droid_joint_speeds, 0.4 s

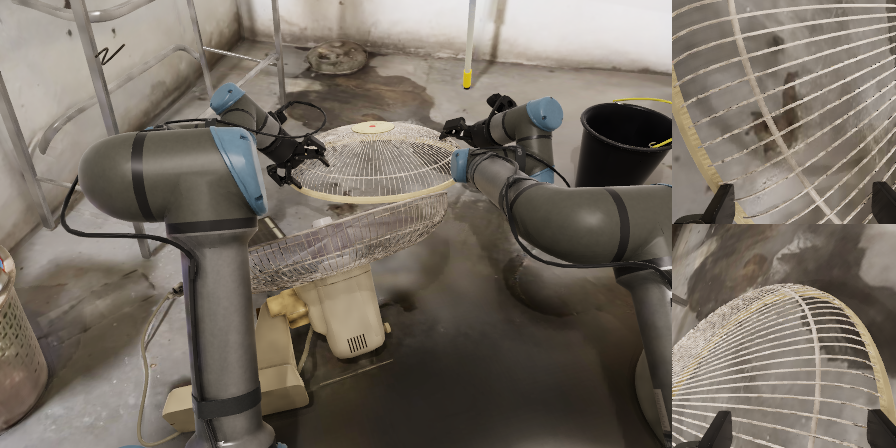R joints -81 -150 -51 -24 116 30, 965 -170 146, 58 51 -64, 3 -79 -61, 88. L joints -77 -130 -75 -57 54 -9, 804 184 135, 26 -55 -79, 24 -75 61, 88. Camera -200 -2 863, 75 10 -66, 12 -99 -2

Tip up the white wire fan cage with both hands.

[-0.04, 0.26, -0.22, -0.26, -0.01, -0.05, 0.00, -0.04, 0.16, -0.05, -0.27, -0.02, -0.04, 0.00]
